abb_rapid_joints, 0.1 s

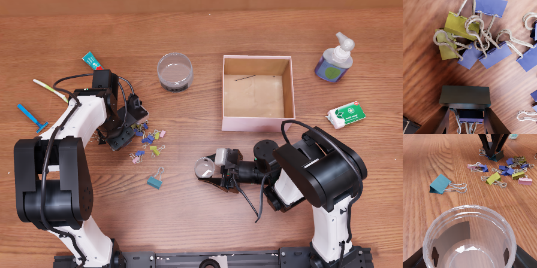R joints 29 121 20 74 -48 -20, 235 21 31, 17 94 -30, 98 -18 -1, 50. L joints 0 110 66 -47 -1 47, 328 252 23, 0 0 -100, -73 -68 0, 28. Camera 25 32 908, 33 0 -94, -3 -100 -1
T_ROB_R: MoveAbsJ [29.2,121.0,20.3,74.2,-48.2,-19.7], vmax, fine, tool0;
T_ROB_R: g_MoveTo 50.4;
T_ROB_L: MoveAbsJ [0.3,109.7,66.4,-46.7,-0.6,47.2], vmax, fine, tool0;
T_ROB_L: g_MoveTo 27.9;

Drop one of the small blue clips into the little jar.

T_ROB_R: g_MoveTo 44.5;
T_ROB_L: MoveAbsJ [0.5,110.2,65.4,-46.3,-0.6,46.9], vmax, fine, tool0;
T_ROB_L: g_MoveTo 22.5;
